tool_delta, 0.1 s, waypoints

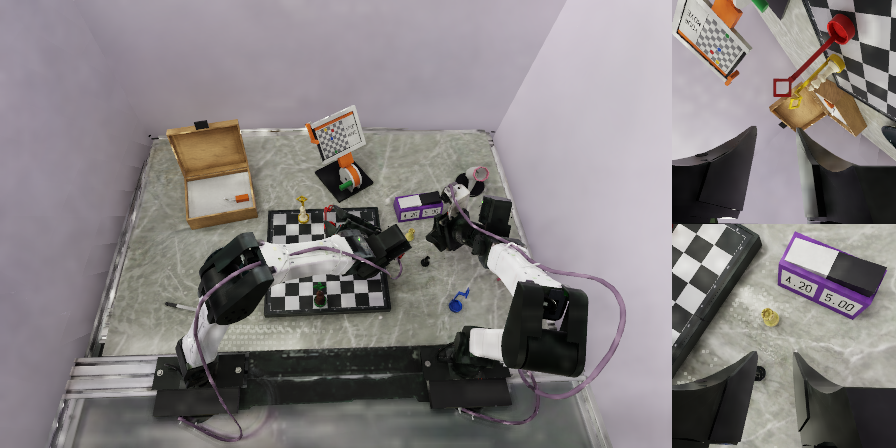R 278 858 499, -50 57 65, 81 5 58, 36. L 17 794 498, -19 50 85, -48 70 -52, 40. Camera 953, 2 86 52, 100 -2 0

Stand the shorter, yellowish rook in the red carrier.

R494493514511509489499 L500500500499500500499
